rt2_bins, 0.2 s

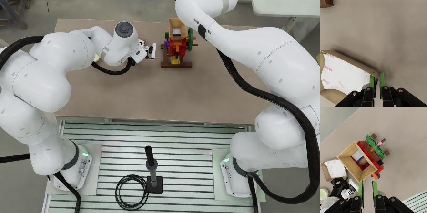R 486 -107 332, 22 7 -97, -58 -79 -19, 19. L 500 135 29, 28 0 -96, -96 -2 -28, 13. Camera -204 -17 1076, 38 0 -92, 4 -100 1

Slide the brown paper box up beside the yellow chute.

0 128 128 128 128 128 128 199 106 123 128 128 128 128 219
